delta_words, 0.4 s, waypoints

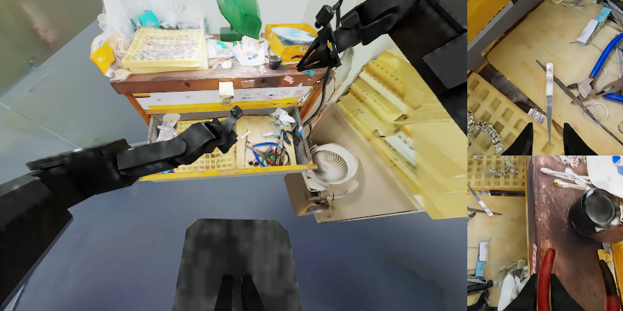R 216 208 461, -66 72 21, -2 -29 96, 10. L -2 372 319, 48 63 61, 65 22 -73, 23. Base. Camera 505, 0 85 52, 100 0 0

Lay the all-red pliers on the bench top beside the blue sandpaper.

R left 5 down 8 away 10 tipnear 1 cw 1 tipleft 3 open 12 L right 12 down 32 away 23 cw 1 close 2 B500500500
